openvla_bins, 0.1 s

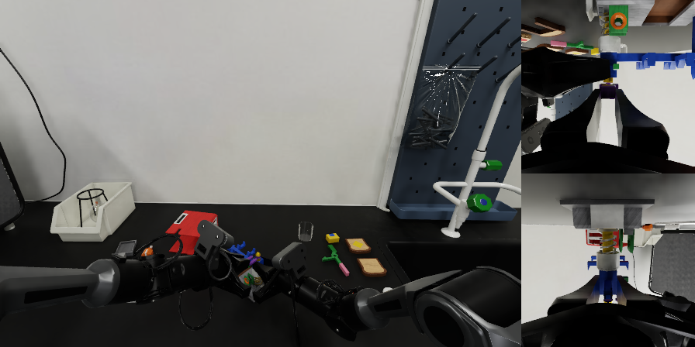R 0 223 610, -71 -19 67, -70 27 -66, 20. L -43 202 568, 65 9 76, -71 -28 64, 13. Camera 531, 0 -92 -39

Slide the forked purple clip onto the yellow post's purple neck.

128 128 128 128 128 128 0 128 128 129 128 128 128 0
